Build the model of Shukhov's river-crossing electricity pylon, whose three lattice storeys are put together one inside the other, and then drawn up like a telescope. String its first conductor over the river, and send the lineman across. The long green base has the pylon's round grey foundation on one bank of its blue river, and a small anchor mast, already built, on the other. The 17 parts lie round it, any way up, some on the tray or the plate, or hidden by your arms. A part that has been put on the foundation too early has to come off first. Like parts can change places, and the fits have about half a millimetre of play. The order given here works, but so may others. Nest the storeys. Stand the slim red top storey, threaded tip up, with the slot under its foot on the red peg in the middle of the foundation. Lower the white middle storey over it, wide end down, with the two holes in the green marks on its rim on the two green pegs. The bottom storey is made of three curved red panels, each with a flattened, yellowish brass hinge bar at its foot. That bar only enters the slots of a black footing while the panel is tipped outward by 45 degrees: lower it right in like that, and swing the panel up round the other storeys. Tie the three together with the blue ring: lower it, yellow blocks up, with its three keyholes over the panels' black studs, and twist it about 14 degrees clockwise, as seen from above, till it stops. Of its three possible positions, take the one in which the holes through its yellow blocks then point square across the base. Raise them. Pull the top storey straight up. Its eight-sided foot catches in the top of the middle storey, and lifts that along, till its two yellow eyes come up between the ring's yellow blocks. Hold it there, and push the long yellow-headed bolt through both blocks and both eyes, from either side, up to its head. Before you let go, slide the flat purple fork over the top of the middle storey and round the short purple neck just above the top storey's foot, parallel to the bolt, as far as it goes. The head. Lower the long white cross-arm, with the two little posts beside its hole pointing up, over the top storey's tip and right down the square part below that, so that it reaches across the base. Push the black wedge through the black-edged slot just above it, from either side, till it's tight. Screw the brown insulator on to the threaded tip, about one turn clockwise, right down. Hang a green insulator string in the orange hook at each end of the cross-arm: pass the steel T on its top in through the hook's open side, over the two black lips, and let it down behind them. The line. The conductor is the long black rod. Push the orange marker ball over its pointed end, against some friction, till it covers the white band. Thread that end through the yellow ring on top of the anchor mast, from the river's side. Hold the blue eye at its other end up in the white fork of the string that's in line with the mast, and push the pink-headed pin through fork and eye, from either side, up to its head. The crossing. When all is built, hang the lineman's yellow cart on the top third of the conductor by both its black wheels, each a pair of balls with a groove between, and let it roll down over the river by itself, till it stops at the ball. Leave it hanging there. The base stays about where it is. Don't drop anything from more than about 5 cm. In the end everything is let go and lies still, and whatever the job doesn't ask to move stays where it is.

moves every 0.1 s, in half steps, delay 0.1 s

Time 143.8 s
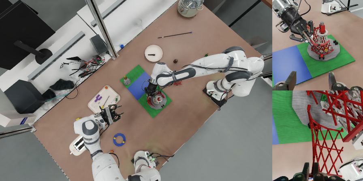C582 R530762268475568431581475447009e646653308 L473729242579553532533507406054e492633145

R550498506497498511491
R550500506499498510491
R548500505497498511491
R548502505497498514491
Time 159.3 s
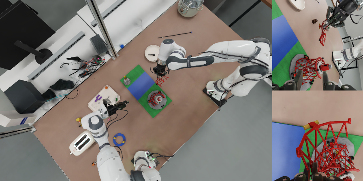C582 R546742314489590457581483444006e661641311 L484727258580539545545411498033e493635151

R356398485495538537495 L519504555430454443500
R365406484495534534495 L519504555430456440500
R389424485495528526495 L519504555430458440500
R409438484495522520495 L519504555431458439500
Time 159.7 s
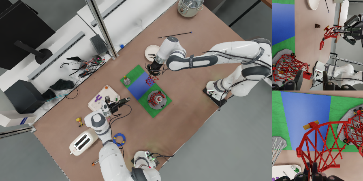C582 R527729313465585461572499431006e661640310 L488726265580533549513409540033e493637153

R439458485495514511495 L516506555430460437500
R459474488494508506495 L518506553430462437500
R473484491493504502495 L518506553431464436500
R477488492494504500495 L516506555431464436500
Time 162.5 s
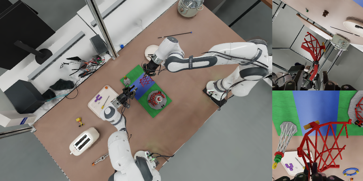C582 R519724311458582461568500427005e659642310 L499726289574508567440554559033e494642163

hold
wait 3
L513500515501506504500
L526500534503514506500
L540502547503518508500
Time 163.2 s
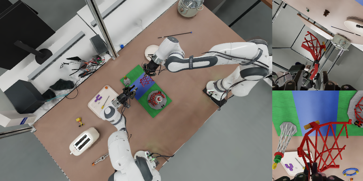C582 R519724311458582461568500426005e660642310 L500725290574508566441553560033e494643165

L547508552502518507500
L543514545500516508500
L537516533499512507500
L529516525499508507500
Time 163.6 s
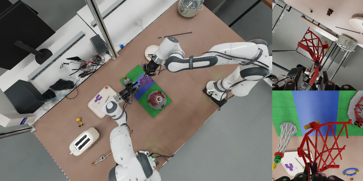C582 R519724311458582461568500427005e660642310 L507725298579507561444551565033e494646169

L524514518497506506500
L519512512497504506500
L516510512497502506500
L513510513497502506500
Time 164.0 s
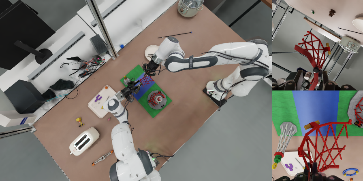C582 R519724311458582461568500427005e660642310 L510725300580507560446551567033e495648171

L514510514496500507500
L516510515496500507500
L513510515497500506500
L509510511497500506500
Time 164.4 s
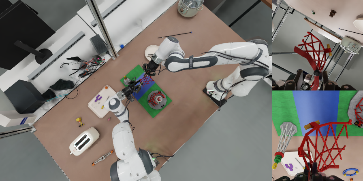C582 R519724311458582461568500427005e660642310 L513726301580508559446551567033e495648172

L503510508
L499510507497498506500
L497508506497498506500
L497506506497498506500
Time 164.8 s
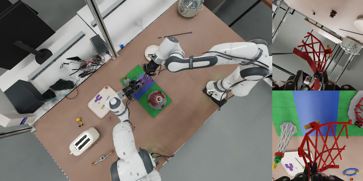C582 R519724311458582461568500427005e660642310 L513726302580508559446551567033e495649172

L500504503
hold
hold
L501502496
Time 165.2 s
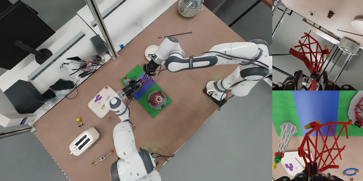C582 R519724311458582461568500427005e660642310 L513727303579510560444550566033e495649173

L501500496
hold
hold
hold
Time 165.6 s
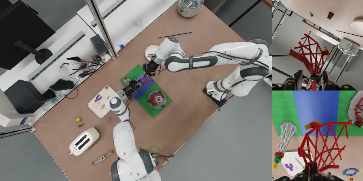C582 R519724311458582461568500427005e660642310 L513727303580510559444550566033e496649172

hold
hold
hold
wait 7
L499502499500500500466
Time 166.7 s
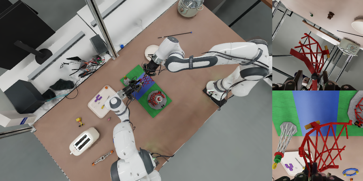C582 R519724311458582461568500427005e660642310 L513727303580510559444550566033e496648172

L499502499500500500466
L499502499500500500467
L499502499500500500482
L503498497501502499492
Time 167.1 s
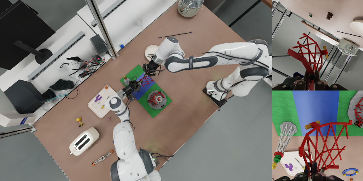C582 R519724311458582461568500427005e660642310 L513727303579511560444550566007e495648172

L503498497501502499492
L503498497501502499493
L503498497
L503498497
L503498497
L503498497
L503498497
L503498497
L503498497
L503498497
L504498499
R500502503 L504500499
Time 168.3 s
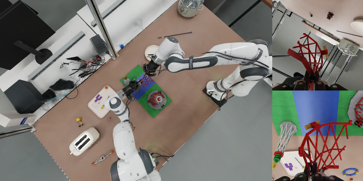C582 R519724311458582461568501427005e660642310 L513727302580511559444550566007e495648172

R500502503 L504500499
R501502504
R500502503500500500520
R500500500500500500520
R500500500500500500520
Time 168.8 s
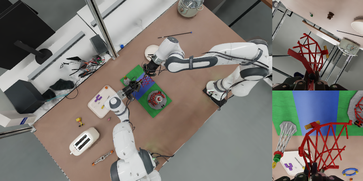C582 R519724311458582462568501427016e660642310 L513726302581510558445550567007e495649172

R500500497500500500509 L497504503
R508486500 L492506506
R516470507 L492506506
R524456512 L492506506
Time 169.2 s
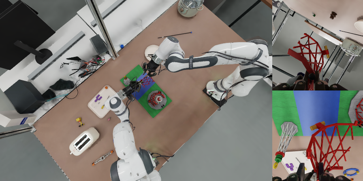C582 R519723312458582462568501427025e660641310 L514726302581509558446551567007e495649172

R533444518 L493506504
R544430523 L494506506
R551422525 L497504506
R551428522 L499504504
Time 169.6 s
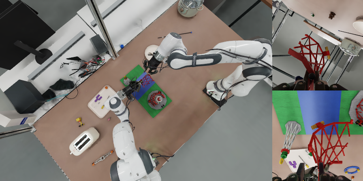C582 R521715317456582463567502426025e663639310 L513726302580510559445550567007e495649172

R550436512
R538460501499496496500
R528480491499496496500
R522496486499496496500
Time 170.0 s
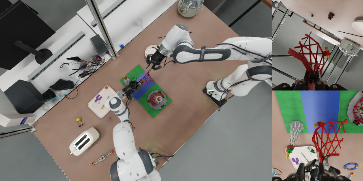C582 R525707320456581463567502426025e667637310 L513727302580510559445550566007e495649172

R518504484499496496500
R518504484499496496500
R518504484499496496500
R517502486
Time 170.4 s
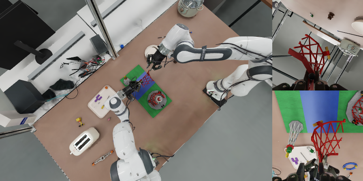C582 R525707320456582462567502426025e668637309 L513727302580510559445550567007e495649172

R513500490
R511500491
R510500496
R508500497
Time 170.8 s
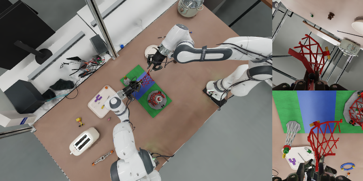C582 R527707318458582461568500427025e668636309 L513727302580510559445550567007e495649172

R507500501
R503500503
R500500506
R499502504
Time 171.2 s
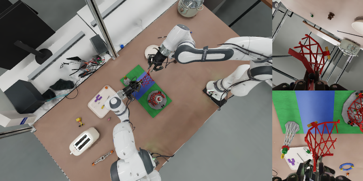C582 R528707318458582461568500427025e669636309 L513727302580510559445550567007e495649172

R497502503
R496502501
R496500501
R496500501
R496500501
R496500501
R496500501
R496502501
R496502501
hold
R519502512503498497500 L524490490506508508493
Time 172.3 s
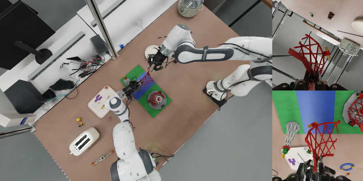C582 R528707318458582461568501427025e669636309 L513727302580510559445550566007e495648172

R543504525507494496500 L548480479512518517493
R581504543510490493500 L587464459517532531493
R617502555513486490500 L616450437523546542493
R647498564514484488500 L636434420529554553493
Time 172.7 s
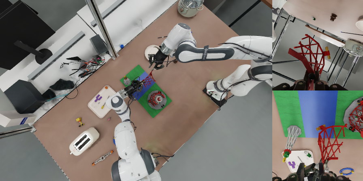C582 R533709324461585464571503430025e672634309 L523725300585515551448538576007e498647171

R664496567517484488500 L643426410533558557493
R672496567517484488500 L640428402538562564493
R672498564517484488500 L634434396542564566493
R671500562515484487500 L621442392545566569493
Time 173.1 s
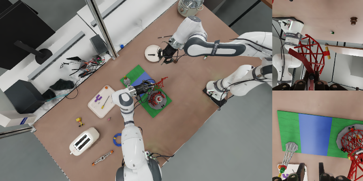C582 R552709334467589469576505436025e682630307 L542716291590531530465513593007e504641165

R668502563515484487500 L609450391546566567493
R665502563517484488500 L595456394548566569493
R662502563515482490500 L583460397551566569493
R664500561515482490500 L569464403552566567493
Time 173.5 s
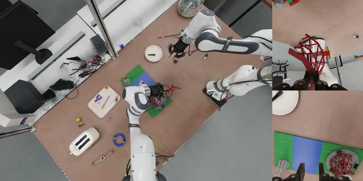C582 R577710347477594477583506444025e694627303 L563708275581558508504481598007e511635154

R664498561515482490500 L561466409552566567493
R661498561515484490500 L551468416553564569493
R658498558514484491500 L544470423555564567493
R644498550513486493500 L539470432555564567493
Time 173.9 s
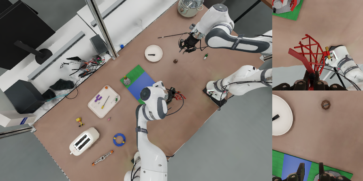C582 R599711359484597484588506452025e704626298 L575702264559580503544464582007e515631144

R629498545510486493500 L536472437555566567493
R605496532508490494500 L533478443556566568493
R584496523507492496500 L533484449556566568493
R555494509503494497500 L535498453553566569493
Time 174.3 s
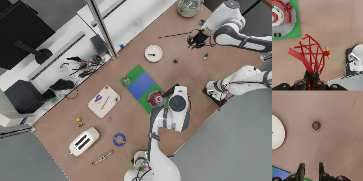C582 R615711367489599490591506458025e711626294 L584698256533594512579466551007e518629137

R534494499 L535510456552566570493
R520494494 L530534457546568573493
R514494494 L526552461542568574493
R514494494 L514580463534570574493
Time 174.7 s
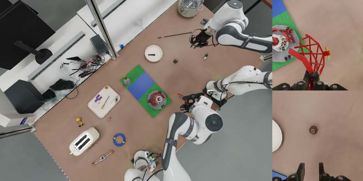C582 R618711367490599490591506460025e712626293 L593702250506596528598489514007e521629134

R513492496 L504602467527572576493
R508494497 L483626475520574577493
R504496496 L470640479513574579493
R500498497 L449646481504574579493
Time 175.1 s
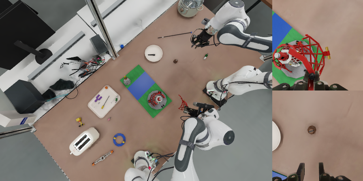C582 R620710367490599490591505459025e713626293 L595718244483590540594527479007e524630135

R497500497 L435642481500572581493
R497502497 L419630483496572582493
R496502499 L409618482493572582493
L408600483491566578493
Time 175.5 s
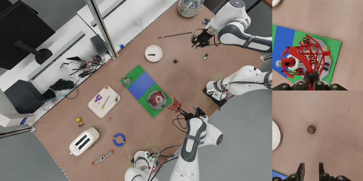C582 R620710366490599489591505460025e714626292 L587739241467582547568555452007e527631140

L409586484491560572493
L433570491495542554493
L455560498499528535493
L473532505502516521493
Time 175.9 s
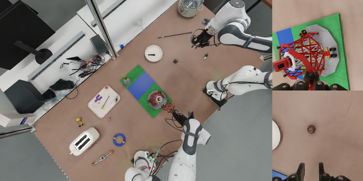C582 R620710366490599489591505460025e714626293 L577755238457574552534567434007e530634145

L483510509504510513493
L486492512507506510493
L487482513509504508493
L487480513509504508493
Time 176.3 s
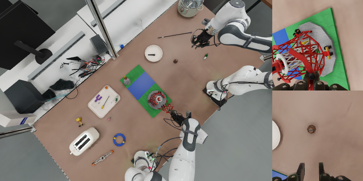C582 R620710366490599489591505460025e714626293 L575760237455573552529567431007e531635148

L487480513509504508493
L492484509507502504493
L494488503
L497490500
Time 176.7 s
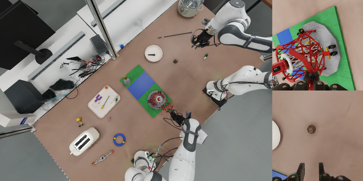C582 R620710366490599489591505460025e714626293 L574759239454570555525569432007e531635148

L496492499
L497492497
L496494499
L496496499
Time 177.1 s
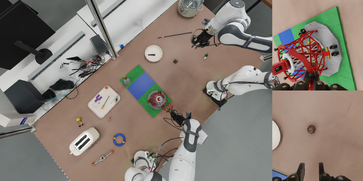C582 R620710366490599489591505460025e714626293 L575758239454569555525570433007e531635148

L494498497
L494502497
L496504496
L497504497
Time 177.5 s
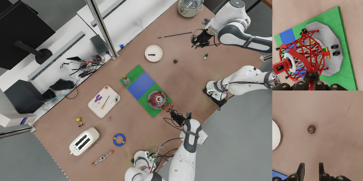C582 R620710366489599490591506460025e714626293 L574757239454569556526570434007e531635148

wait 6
L503506500
L501510499
L501514499
L501518499
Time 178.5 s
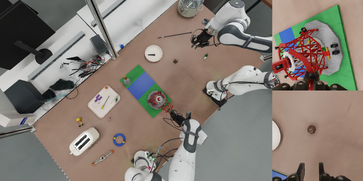C582 R619711367490599489591505460025e714626293 L573758238454569555526570434007e531635148

L503520500501502499493
L504522501
L504520501
L506518503
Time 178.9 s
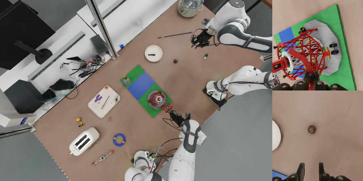C582 R619710367489599490591506460025e714626293 L573759238454569556526571434007e531635148

L506514506
L506514506
L506514506
L506514506
L506514506
L504512504
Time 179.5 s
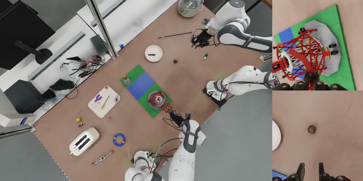C582 R619710367489599490591505460025e713626293 L573759238455569557526571434007e531635148

L504510504
L503506506
L504502507
L504498507
